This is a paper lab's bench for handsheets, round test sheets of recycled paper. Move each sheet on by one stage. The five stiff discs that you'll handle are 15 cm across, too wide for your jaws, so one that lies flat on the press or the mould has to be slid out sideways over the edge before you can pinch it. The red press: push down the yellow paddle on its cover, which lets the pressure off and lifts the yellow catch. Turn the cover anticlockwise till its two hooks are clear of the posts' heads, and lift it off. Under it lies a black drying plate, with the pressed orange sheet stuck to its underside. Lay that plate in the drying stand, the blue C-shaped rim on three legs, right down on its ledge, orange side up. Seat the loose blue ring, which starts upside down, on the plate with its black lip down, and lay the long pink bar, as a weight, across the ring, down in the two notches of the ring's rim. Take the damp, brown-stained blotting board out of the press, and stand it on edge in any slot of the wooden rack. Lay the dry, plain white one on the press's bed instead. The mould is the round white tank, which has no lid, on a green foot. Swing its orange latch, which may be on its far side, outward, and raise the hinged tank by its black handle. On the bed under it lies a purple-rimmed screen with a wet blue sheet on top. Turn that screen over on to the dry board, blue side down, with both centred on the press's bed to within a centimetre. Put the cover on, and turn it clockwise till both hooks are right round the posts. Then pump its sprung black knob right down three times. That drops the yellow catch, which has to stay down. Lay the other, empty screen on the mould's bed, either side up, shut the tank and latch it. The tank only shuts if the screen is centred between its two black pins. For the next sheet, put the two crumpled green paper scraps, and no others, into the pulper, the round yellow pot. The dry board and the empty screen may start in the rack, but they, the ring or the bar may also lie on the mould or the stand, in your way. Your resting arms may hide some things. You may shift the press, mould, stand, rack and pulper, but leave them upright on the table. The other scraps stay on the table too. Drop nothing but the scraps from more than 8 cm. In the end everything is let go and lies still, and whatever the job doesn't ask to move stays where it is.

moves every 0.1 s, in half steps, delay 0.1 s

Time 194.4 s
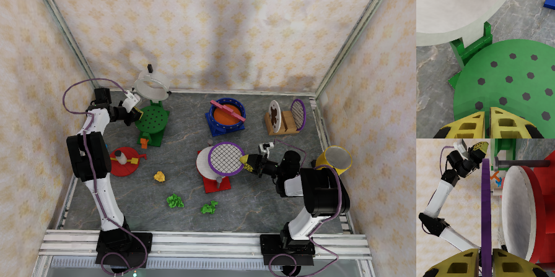C560 R536716350405507531507600499006 L430727413558566548566498425000

R500504502 L529442411500528500500
L586474382498542498500
L615504371494550497500
L617520371491550495500
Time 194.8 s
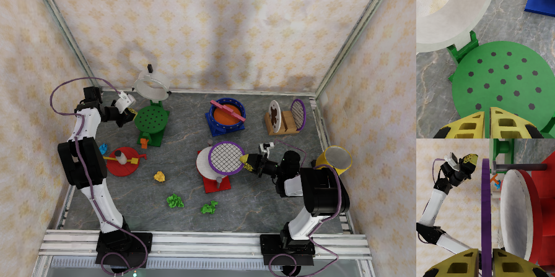C560 R536717350406507532507600498006 L431718403562565544557502418000

L608520376493548495500
L602514377495546494500
L602506377497546494500
L602504377497546494500
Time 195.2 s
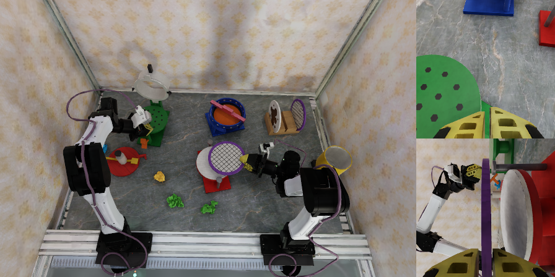C560 R536717350406507532507600498006 L449722385572565526535500406000

L602506377497546494500
L600510377495544492500
L598512375493542493500
L596510377493542493500
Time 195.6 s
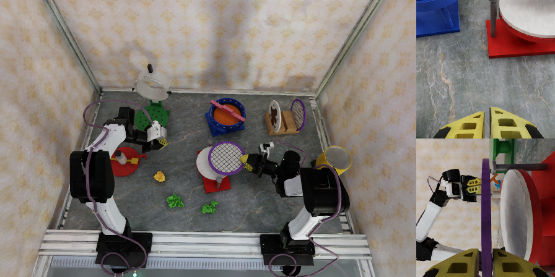C560 R536717350406507532507600498006 L467723368577563509510501401000

L594508380495540492500
L586516401495534492500
L578528420497528492500
L552536458497516494500
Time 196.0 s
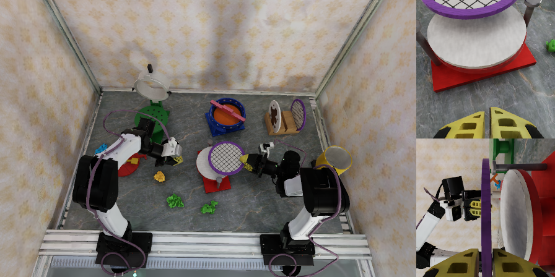C560 R536717350406507532507600498006 L483726350579561490488500401000

L530538483496504496500
L512528499494498499500
L504524498490496501500
L500522496486496501500
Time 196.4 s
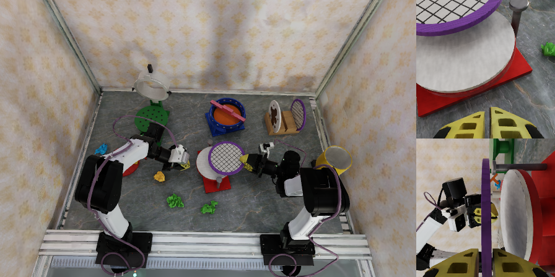C560 R536717350406507532507600498006 L489729347580559488481506402000

L497522490484496504500
L497524488482496504500
L497524486482496504500
L497520488484496504500
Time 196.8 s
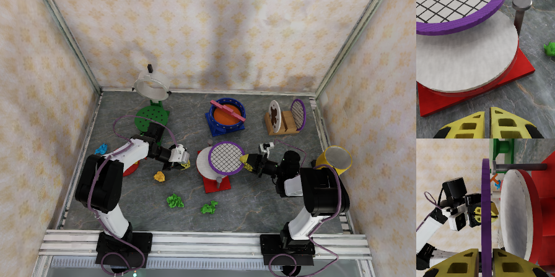C560 R536717350406507532507600498006 L489730347580559488482505402000

L497512490488498501500
L499504494494498501500
L499502494
L500500496
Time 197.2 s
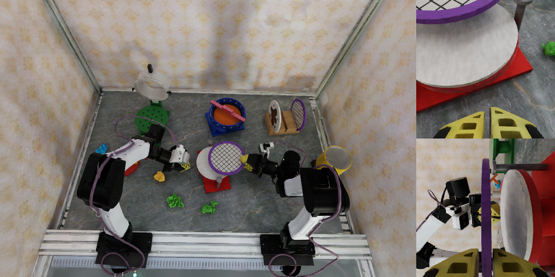C560 R536717350406507532507600498006 L488732347579559487483500401000

hold
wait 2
R498506502 L504498500
R494512503 L508498501
R488522505 L514498503
